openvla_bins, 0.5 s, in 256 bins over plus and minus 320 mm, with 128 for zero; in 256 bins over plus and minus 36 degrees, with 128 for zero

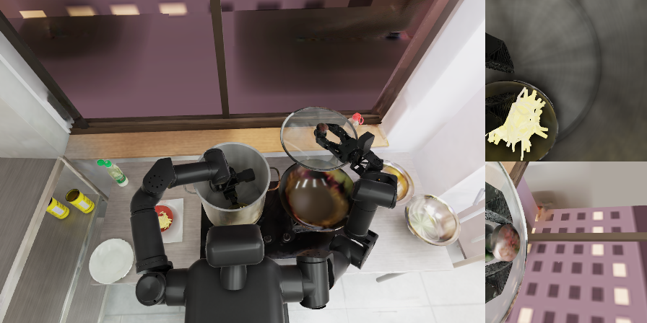R 307 -130 1118, -57 -64 52, 82 -50 28, 46. L -30 199 1375, 21 56 80, 27 76 -60, 27. Camera 1524, -1 -51 -86

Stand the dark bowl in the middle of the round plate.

128 128 128 128 128 128 3 128 130 131 128 128 128 75
